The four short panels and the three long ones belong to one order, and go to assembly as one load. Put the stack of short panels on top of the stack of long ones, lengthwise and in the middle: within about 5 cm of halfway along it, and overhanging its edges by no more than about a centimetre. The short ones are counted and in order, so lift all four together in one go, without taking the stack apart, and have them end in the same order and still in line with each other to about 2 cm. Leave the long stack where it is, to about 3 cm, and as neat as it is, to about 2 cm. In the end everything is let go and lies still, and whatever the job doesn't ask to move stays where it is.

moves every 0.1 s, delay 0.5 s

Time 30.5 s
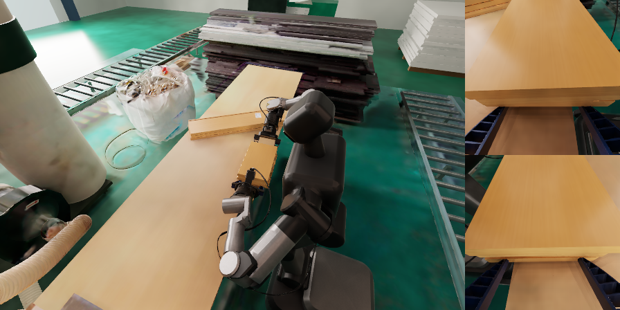C543 R550729502474559424405499532102e610651520 L526730440526551582595501469102e507689317

R504497491 L508495502
R504497491 L508496502
R505498490 L509496501
R505498490 L510496501
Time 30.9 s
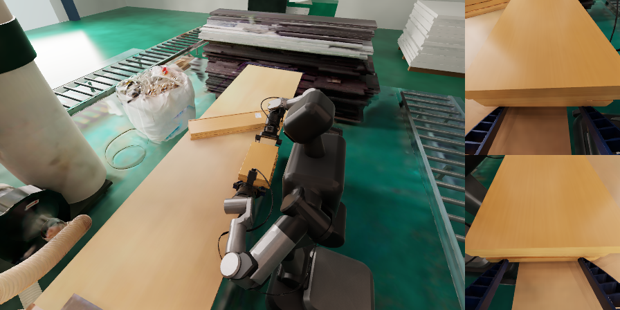C543 R551729501474559424405499531102e611650519 L528730439526551582595501469102e508690316

R505498490 L510495502
R505498491 L509495502
R506498490 L510495502
R505498491e499494500 L509495502
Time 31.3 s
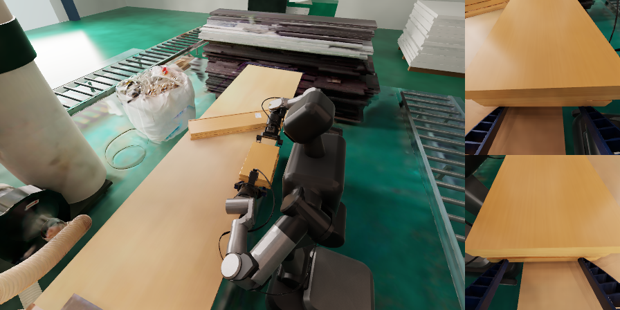C543 R553729501474559424405499532102e611649519 L529730439526551582595501469102e509690316

R503498491 L507495502
R500497492 L505495503
R499497492 L505495503
R499497492 L504495503
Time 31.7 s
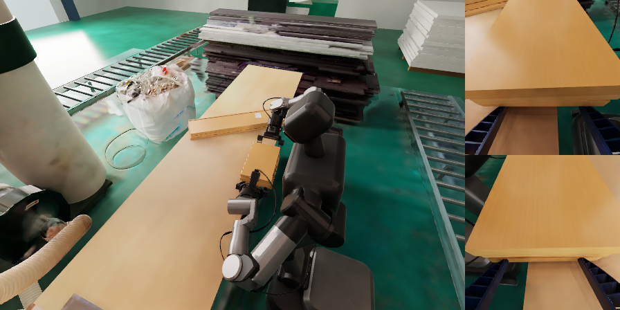C543 R555729500474559424405499531102e612647519 L531730438526551582595501469102e510691315

R499497492 L504495503
R499497492 L504495503
R499497492 L504495503
R499497492 L504495503
